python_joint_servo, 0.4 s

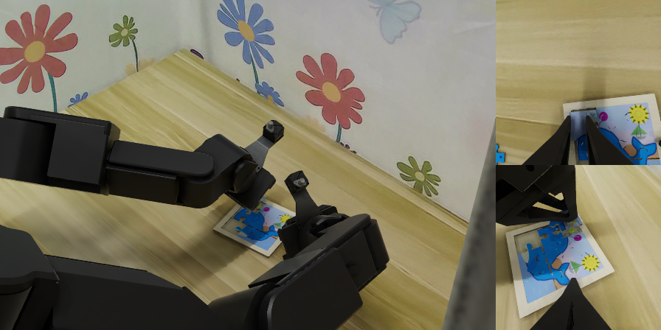R joints -52 15 45 -32 -8 64 -3, 565 -73 17, 18 79 -58, 98 -22 1, 0. L joints 49 2 -66 57 36 57 -62, 575 19 35, 51 17 -84, 9 -98 -15, 16. Camera -126 -697 987, 52 54 -66, 72 -69 0
right.servo_j([-0.911, 0.254, 0.790, -0.555, -0.147, 1.109, -0.049])
right.gripper.move(0.000)
left.servo_j([0.851, 0.032, -1.160, 0.992, 0.620, 1.002, -1.077])
left.gripper.move(0.016)

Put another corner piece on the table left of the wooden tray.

right.servo_j([-0.923, 0.256, 0.784, -0.563, -0.154, 1.112, -0.038])
left.servo_j([0.811, -0.111, -1.077, 1.116, 0.686, 0.928, -1.035])
left.gripper.move(0.012)
